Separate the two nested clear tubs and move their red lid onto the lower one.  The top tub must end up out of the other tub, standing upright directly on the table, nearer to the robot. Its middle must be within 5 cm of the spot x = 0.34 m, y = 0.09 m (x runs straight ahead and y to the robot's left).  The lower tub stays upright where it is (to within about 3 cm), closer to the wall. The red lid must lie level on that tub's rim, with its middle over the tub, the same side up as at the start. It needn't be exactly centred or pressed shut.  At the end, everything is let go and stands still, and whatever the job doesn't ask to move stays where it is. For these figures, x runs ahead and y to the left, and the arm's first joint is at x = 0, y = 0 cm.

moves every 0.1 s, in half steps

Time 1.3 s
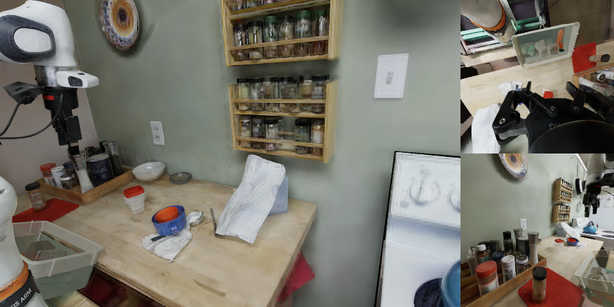C520 R389557412485599502430488570088e360482298

R509520527500502497500
R518542552499504496500
R530574592498508491500
R539600619493512490500
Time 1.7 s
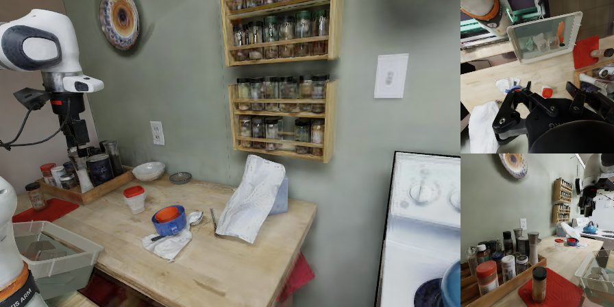C520 R391563420489599505430489571088e362479305

R546616639491516490500
R552622648489516491500
R553622652489516491500
R551624656491516490500
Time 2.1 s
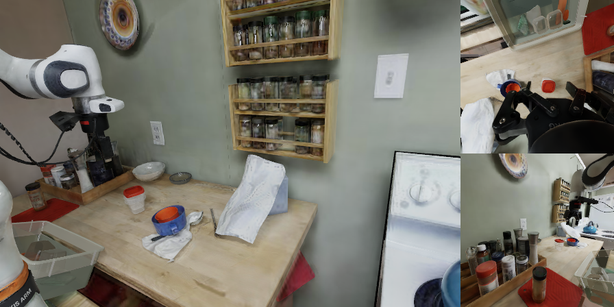C520 R398581438496600503435495576088e370470329

R541616636492516491500
R530608616493514495500
R519572580496510498500
R512536551497506500500
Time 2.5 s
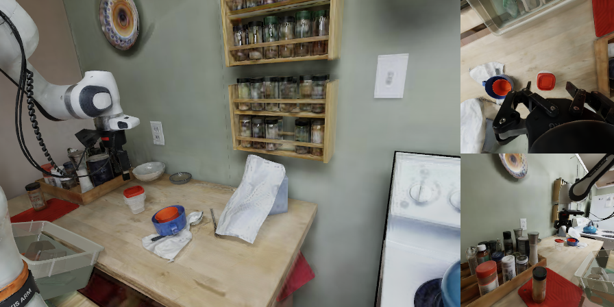C520 R402597452499600500439499579088e382468352

R510508532
R508492520
R508486514
R507488510
